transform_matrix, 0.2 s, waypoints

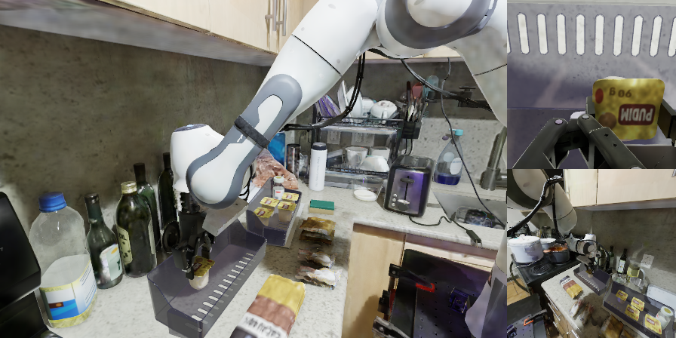R 610 192 56, 1 0 -100, -12 99 0, 60. Camera 200 578 487, 52 -80 -31, -84 -55 1
matrix: -0.992 -0.122 0.009 0.610 -0.122 0.993 0.000 0.192 -0.009 -0.001 -1.000 0.056; gripper: 0.060

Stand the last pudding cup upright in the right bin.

matrix: -0.993 -0.122 0.001 0.605 -0.122 0.993 0.000 0.191 -0.001 0.000 -1.000 0.073; gripper: 0.019
